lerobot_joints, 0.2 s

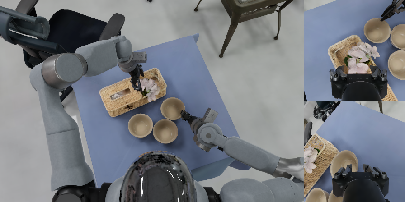R joints -35 34 -40 121 113 7 53, 431 -127 62, 58 23 -78, -28 -85 -45, 34. L joints 138 74 -59 -72 -76 11 45, 555 80 121, -1 -28 -96, -100 3 0, 80. Camera -28 8 1307, 38 2 -92, 4 -100 -1
{"right_j1.pos": -34.9, "right_j2.pos": 34.3, "right_j3.pos": -40.4, "right_j4.pos": 121.3, "right_j5.pos": 113.2, "right_j6.pos": 6.9, "right_j7.pos": 53.3, "right_grip.pos": 33, "left_j1.pos": 137.7, "left_j2.pos": 73.9, "left_j3.pos": -58.7, "left_j4.pos": -71.7, "left_j5.pos": -76.3, "left_j6.pos": 11.5, "left_j7.pos": 44.6, "left_grip.pos": 79}

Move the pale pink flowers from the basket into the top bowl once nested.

{"right_j1.pos": -34.9, "right_j2.pos": 36.8, "right_j3.pos": -41.0, "right_j4.pos": 117.7, "right_j5.pos": 112.4, "right_j6.pos": 6.5, "right_j7.pos": 52.1, "right_grip.pos": 33, "left_j1.pos": 141.7, "left_j2.pos": 73.5, "left_j3.pos": -61.8, "left_j4.pos": -69.9, "left_j5.pos": -73.8, "left_j6.pos": 12.8, "left_j7.pos": 43.4, "left_grip.pos": 79}
